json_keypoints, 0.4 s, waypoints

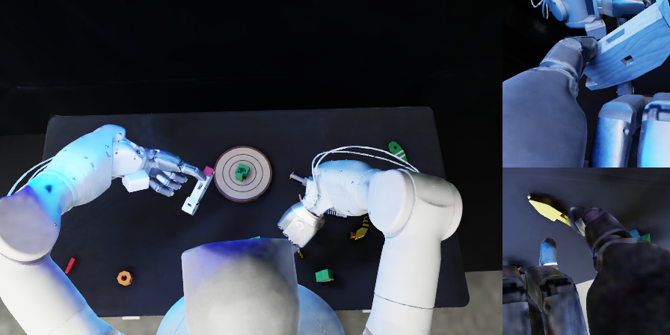R 316 -130 48, 0 0 -100, 51 -86 0, 25, tips -46 -77 200, -44 -111 200, -26 -75 100, -5 -78 94, 13 -85 83. L 421 110 239, -43 -90 -8, 11 3 -99, 35, tips -44 75 197, -45 119 198, -25 77 99, -4 79 94, 15 84 84. Camera 67 -8 1231, 36 0 -93, -1 -100 -1
{"right": {"points": [315.3, -130.4, 168.3, 304.0, -110.5, 48.3, 327.0, -149.6, 48.2], "thumb": [-46.0, -77.1, 200.3], "index": [-44.5, -111.5, 200.3], "middle": [-25.7, -75.4, 100.1], "ring": [-4.7, -78.0, 93.8], "little": [13.4, -84.8, 83.4]}, "left": {"points": [472.5, 217.9, 248.8, 423.7, 111.0, 212.0, 417.6, 109.1, 266.5], "thumb": [-44.4, 74.9, 196.7], "index": [-45.2, 119.4, 198.2], "middle": [-24.6, 76.5, 99.4], "ring": [-4.3, 78.6, 94.1], "little": [14.8, 84.2, 84.0]}}

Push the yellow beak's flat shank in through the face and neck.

{"right": {"points": [313.8, -120.1, 135.5, 302.1, -99.6, 15.6, 325.9, -139.8, 15.4]}, "left": {"points": [472.5, 217.8, 248.8, 421.7, 110.3, 229.3, 419.4, 109.7, 249.2], "thumb": [-44.4, 74.5, 196.9], "index": [-45.1, 119.3, 198.1]}}
